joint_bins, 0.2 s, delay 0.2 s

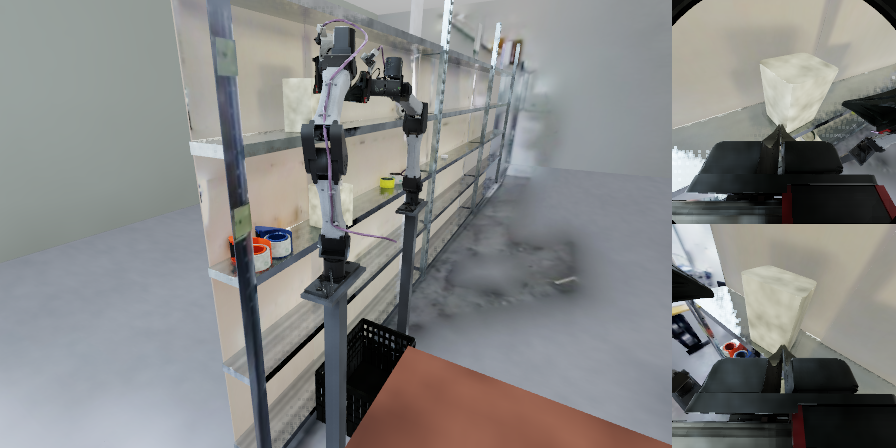R joints 86 94 114 -16 55 -13, 170 5 513, 85 52 5, 51 -85 16, 0. L joints -74 68 111 -47 -43 -6, 179 185 537, 85 -52 -5, -52 -86 5, 0. Camera -417 1185 522, 43 -83 -35, -89 -46 0

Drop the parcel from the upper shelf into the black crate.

106 144 144 127 107 130 0 144 137 129 136 136 130 0
